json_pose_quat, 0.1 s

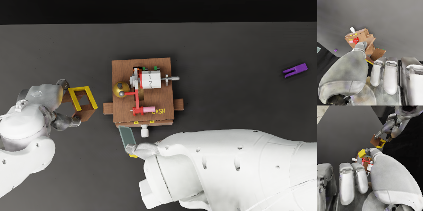R 343 33 267, 9 77 -64, 7 63 77, 20, tips -47 -78 193, -44 -105 193, -23 -75 100, -5 -78 94, 15 -85 83. L 471 185 188, -4 -15 -99, 94 32 -9, 60, tips -49 64 199, -48 136 199, -17 77 102, 2 78 96, 21 80 84. Camera 260 -6 1026, 23 -3 -97, -11 -99 0
{"right": {"position": [0.343, 0.033, 0.267], "rotation": [0.025, 0.053, 0.903, 0.426], "gripper": 0.020, "thumb": [-0.047, -0.078, 0.193], "index": [-0.044, -0.105, 0.193], "middle": [-0.023, -0.075, 0.100], "ring": [-0.005, -0.078, 0.094], "little": [0.015, -0.085, 0.083]}, "left": {"position": [0.471, 0.185, 0.188], "rotation": [0.028, 0.576, 0.813, -0.074], "gripper": 0.060, "thumb": [-0.049, 0.064, 0.199], "index": [-0.048, 0.136, 0.199], "middle": [-0.017, 0.077, 0.102], "ring": [0.002, 0.078, 0.096], "little": [0.021, 0.080, 0.084]}}

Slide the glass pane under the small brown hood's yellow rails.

{"right": {"gripper": 0.000}, "left": {"position": [0.467, 0.172, 0.195], "rotation": [0.010, 0.591, 0.804, -0.066], "gripper": 0.016}}
